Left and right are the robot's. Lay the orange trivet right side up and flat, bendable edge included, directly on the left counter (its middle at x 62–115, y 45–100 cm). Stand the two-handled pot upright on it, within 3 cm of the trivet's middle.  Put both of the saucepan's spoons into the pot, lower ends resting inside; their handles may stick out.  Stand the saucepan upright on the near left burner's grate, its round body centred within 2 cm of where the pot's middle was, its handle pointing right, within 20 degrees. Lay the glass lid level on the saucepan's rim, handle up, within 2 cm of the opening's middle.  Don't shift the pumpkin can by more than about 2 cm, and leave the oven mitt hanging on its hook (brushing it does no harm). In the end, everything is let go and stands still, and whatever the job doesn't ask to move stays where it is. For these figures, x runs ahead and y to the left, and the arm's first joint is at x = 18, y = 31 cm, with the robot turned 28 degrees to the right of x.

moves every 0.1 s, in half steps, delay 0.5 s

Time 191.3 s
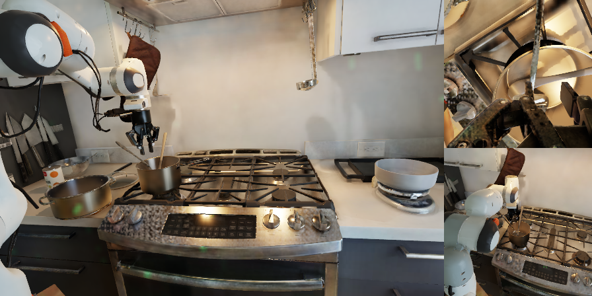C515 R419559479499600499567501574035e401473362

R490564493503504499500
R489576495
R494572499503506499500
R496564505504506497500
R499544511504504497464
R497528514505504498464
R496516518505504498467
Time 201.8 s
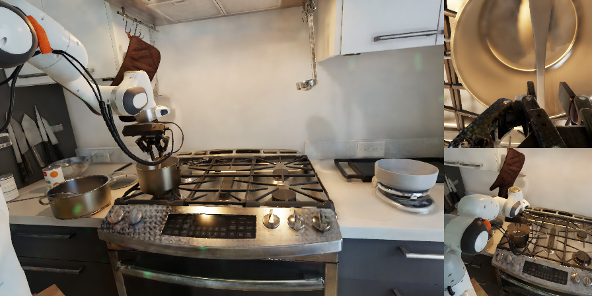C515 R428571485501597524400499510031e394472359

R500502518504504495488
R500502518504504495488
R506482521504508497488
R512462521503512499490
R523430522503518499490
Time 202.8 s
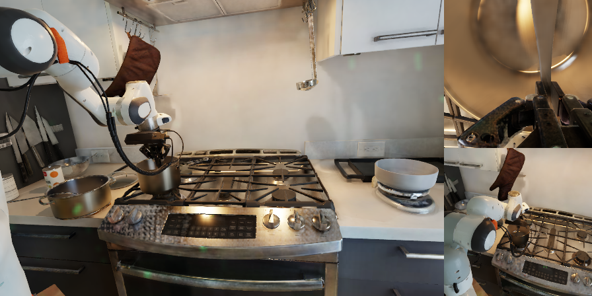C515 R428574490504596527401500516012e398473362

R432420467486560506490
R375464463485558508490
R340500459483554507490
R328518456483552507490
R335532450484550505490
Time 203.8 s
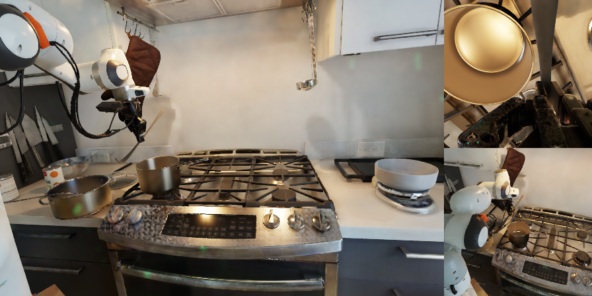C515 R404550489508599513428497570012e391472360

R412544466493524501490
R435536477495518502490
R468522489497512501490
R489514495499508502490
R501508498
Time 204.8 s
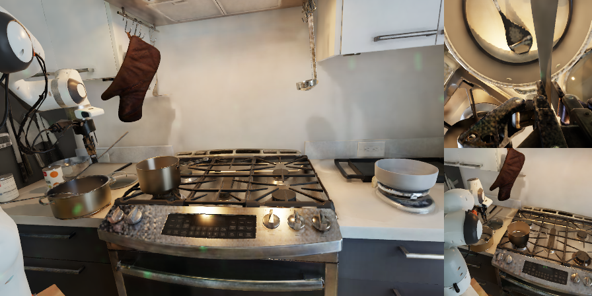C515 R366564479506600504455500589012e385472360

R504502497
hold
hold
hold
hold
R496524498
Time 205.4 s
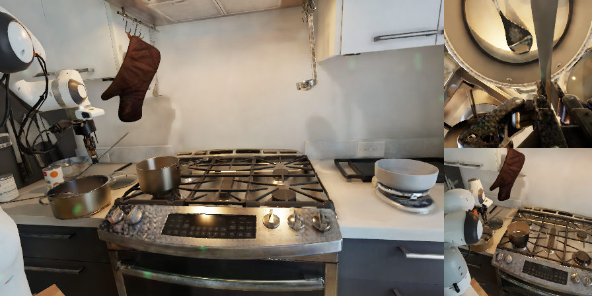C515 R366565479506600503455500590012e385472361

R495548496
R490588493
R487618489
R485624490
R479616492
R479590497
R480566499
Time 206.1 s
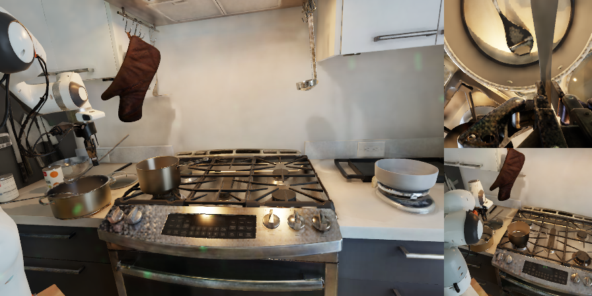C515 R366570478506600504455499590012e386472362

R486536502
R491524500
R494524499498498499520
R496524500498498499520
R496524500498498499520
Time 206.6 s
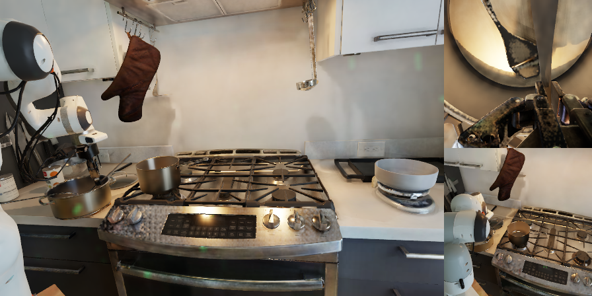C515 R364589476506600503456500590012e390474367

R495518502498500499511
R495486502501500498500
R496452503503500495500
R498404508506498487500
R498364508509498482500
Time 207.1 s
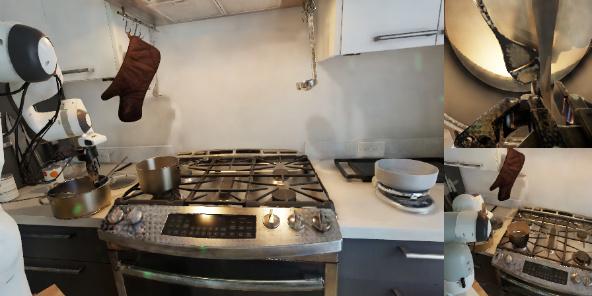C515 R364591476506600503455500589030e391475368

R481356540511496474500
R463366571513496469500
R444404610512496466500
R431444640511498468500
R440488660509500473500e497602670
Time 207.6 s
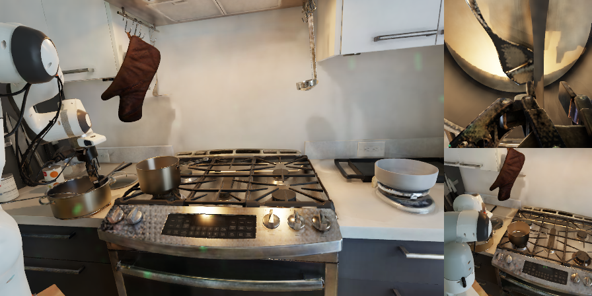C515 R363583479510599507454498589032e390475370

R455520669507502477500e478622676
R499552648502504483507
R531566624499506488507
R549556591497506492508
R552536566496506494500
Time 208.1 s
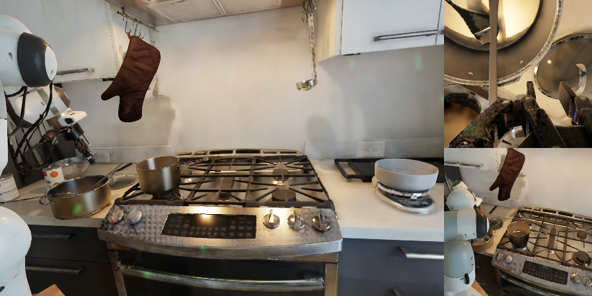C515 R353566496530593521449497586032e387479376

R534508539498504495500
R517486520
R507476508
R505472503
R508474502
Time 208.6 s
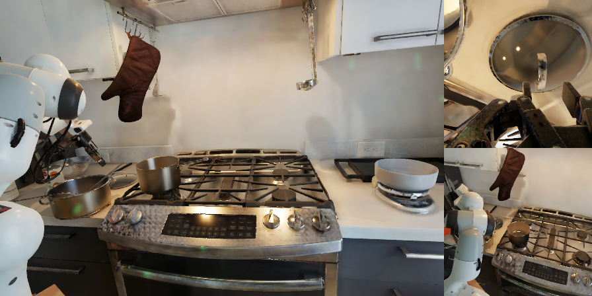C515 R357581519538589523450499587041e386494397

R512478499
R512482499
R508488497
R505494498
hold
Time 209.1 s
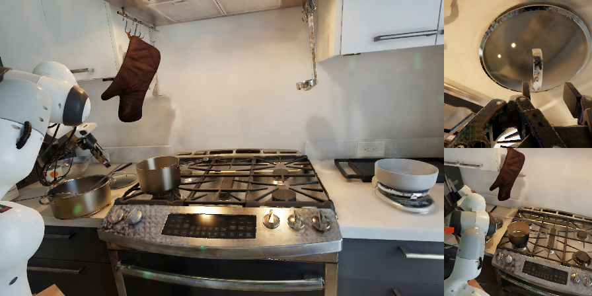C515 R357581520538589524450498587041e386497399

hold
R497502496
R497502496
hold
hold
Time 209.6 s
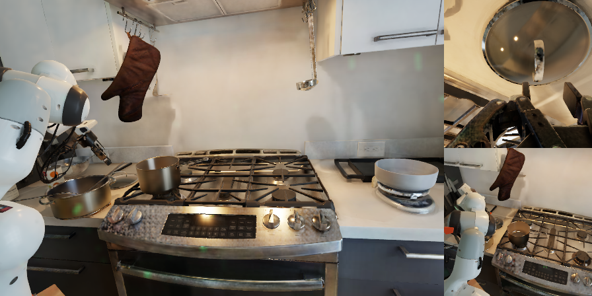C515 R358578521540589523451500587041e386498400

hold
R505518503499498502500
R513534509
R525560517499494502500
R530580526501490503500
R528582529503490504500
R528576529504490502500
R523562527504492502500
R517548524506494501500
R508530520506494501460
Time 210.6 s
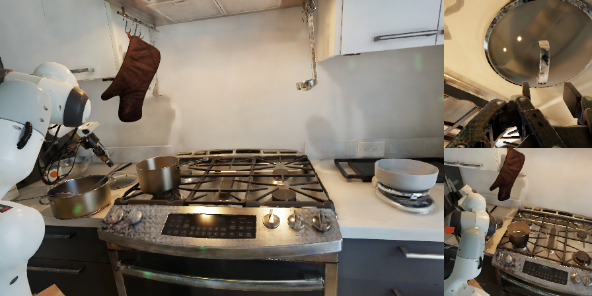C515 R361584521540589521450502586041e386499401

R503516517508494502460
R497506514507496504461
R498502513507496504471
R499502511505496503481
R499502511505496503486
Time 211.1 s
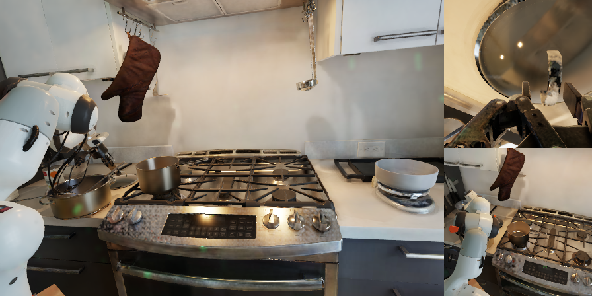C515 R366596524540589521448504585038e388503404

R500476509506496501486
R499450506504498502486
R496406498502494501490
R492362494503490499490
R490326484501482498490
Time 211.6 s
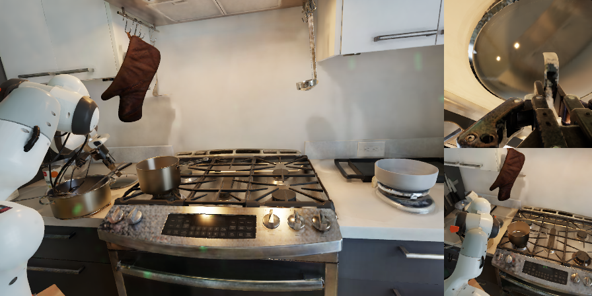C515 R366596525539589522447502585014e389504404

R489308468499480497490
R496320427497472496490
R505342389497464496490
R520380345495458496490e491356309
R536410317498456495490e460354269
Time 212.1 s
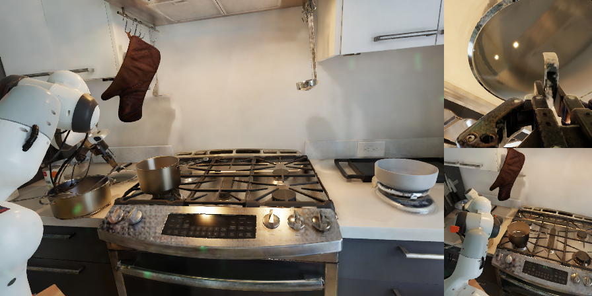C515 R364585527536589527442499581014e390499400

R570434303500458491490
R599444297502462487490
R643454316504472487490
R674458340507480486490
R690464375508486488490
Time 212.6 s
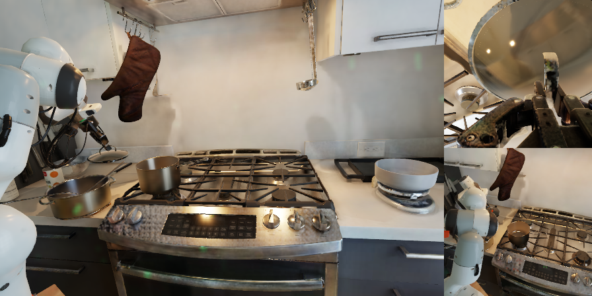C515 R361558515525591534424496565014e390483381

R691472402508490493490
R678482436506492496490
R669490460507494499490
R651494483506494501490
R642496496505496503490
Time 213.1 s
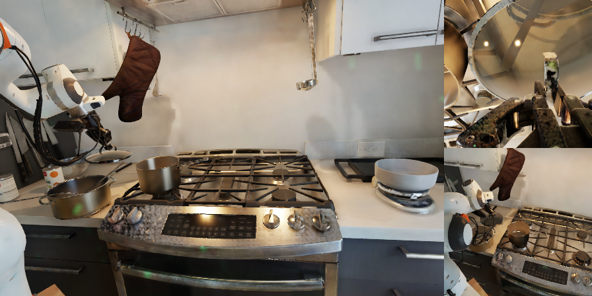C515 R384553487520591537412500548014e380469349

R609494504
R583492512
R541488516
R513482520
R496476522
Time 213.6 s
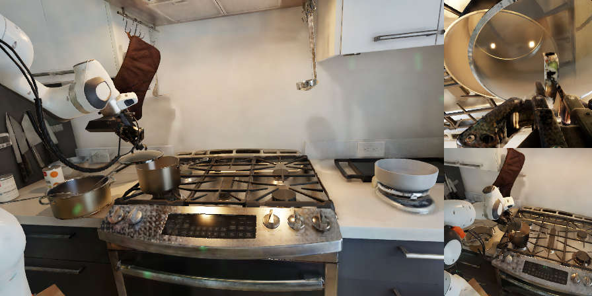C515 R420554477521590539411502545014e380468339

R491474522
R491474522
R493478519
R494488513
R495498506
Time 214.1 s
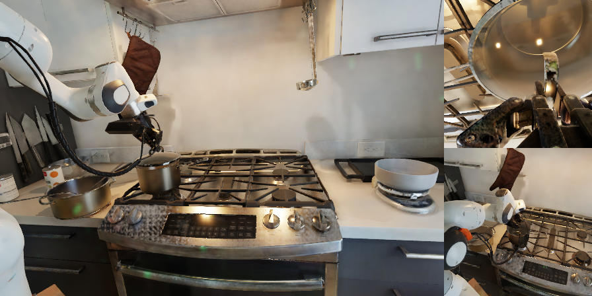C515 R431556476521590539411502545014e383468341

R497504501
R499504497
R499502497
hold
hold
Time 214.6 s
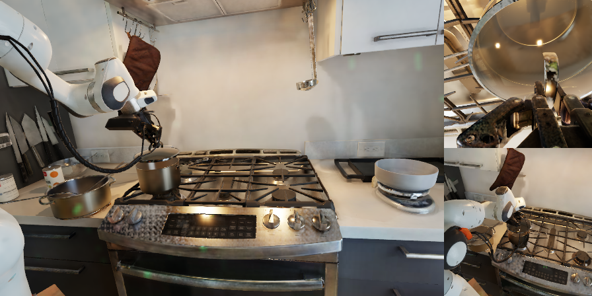C515 R431552479520589541410500544014e383468341

hold
R500500496
R500500496
R500500496
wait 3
R500512496
R500526496
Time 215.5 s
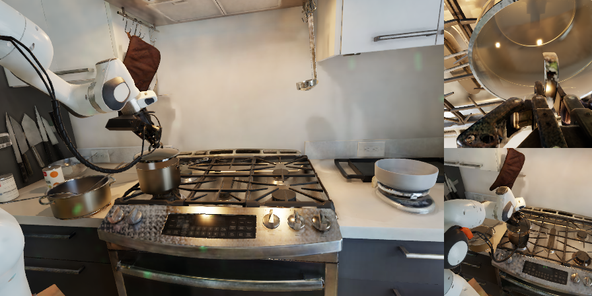C515 R430553479520589541410499544014e383468342

R500534496
R500540496
R501538498
R501534503
R502526505504500495490
R502518505504500495490
R503512504504500495526
R504512502504500495526
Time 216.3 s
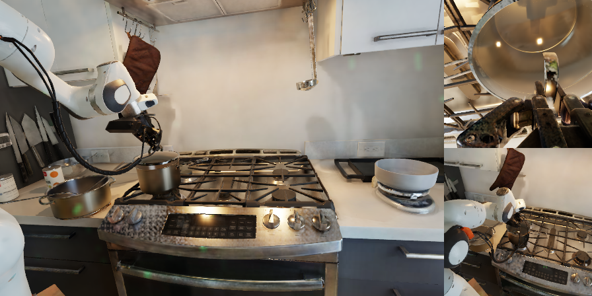C515 R430557477519590539410500544014e384468342

R504512502504500495525
R504514500504502497516
R499500488502502496507
R494482477
R489450463
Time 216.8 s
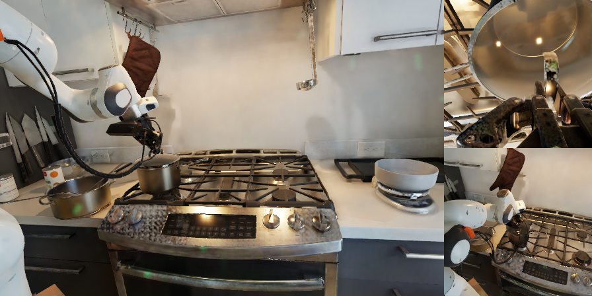C515 R430558478519590539410499544023e384468343

R483424447
R486412424497502501519
R488408407496502503519
R493416396496500505536
R497426392497498505527
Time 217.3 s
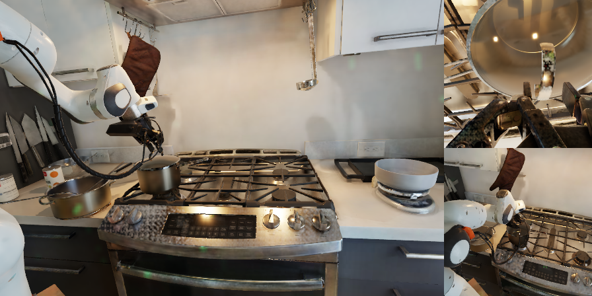C515 R430556478520589542410500543039e383468341

R497446405497498505527
R495462420497496505517
R491484445497496505508
R488500465496496507500
R486510480496496507500
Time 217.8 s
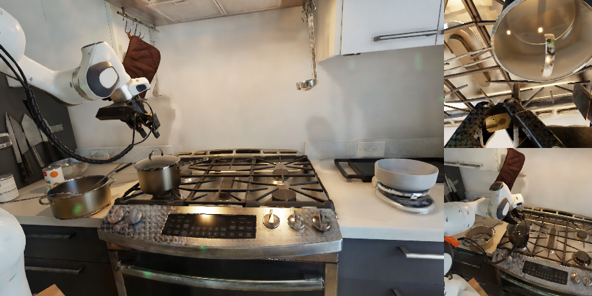C515 R430538466523588541411502546070e376469328

R486512487496496507500
R487512489496496507500
R487508489496496507500
R489506490497496505500
R495502493
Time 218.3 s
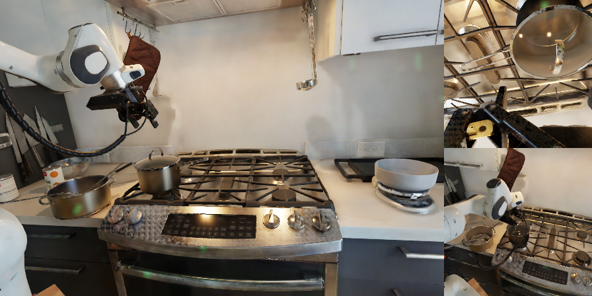C515 R431532458524588542411502546088e372471319

R496500494
hold
hold
hold
hold
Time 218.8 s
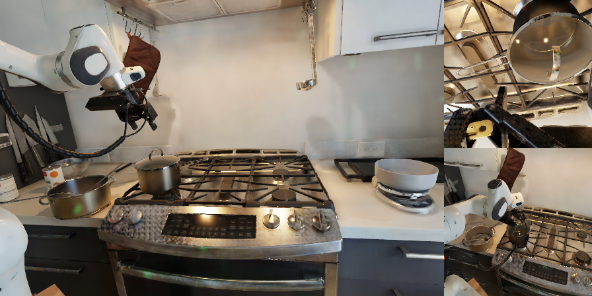C515 R430534457520589541410500544088e372471318

hold
hold
hold
hold
hold
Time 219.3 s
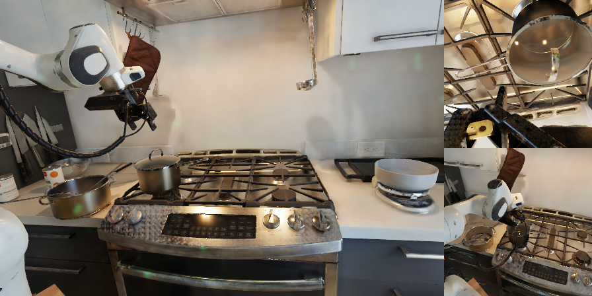C515 R430533456520589541410500544088e372472318

hold
hold
hold
hold
hold
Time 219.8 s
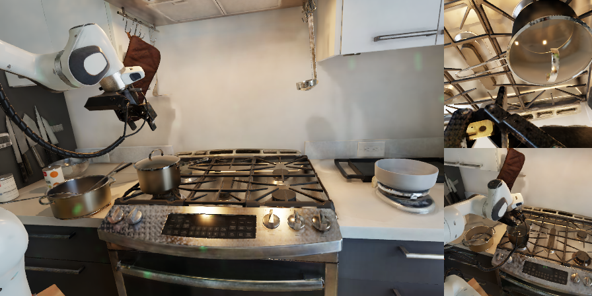C515 R430534456520589541410500544088e372472318

hold
hold
hold
hold
hold
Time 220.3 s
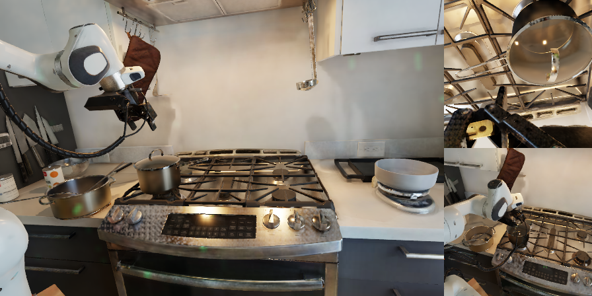C515 R430534456520589541410500544088e372472318

done
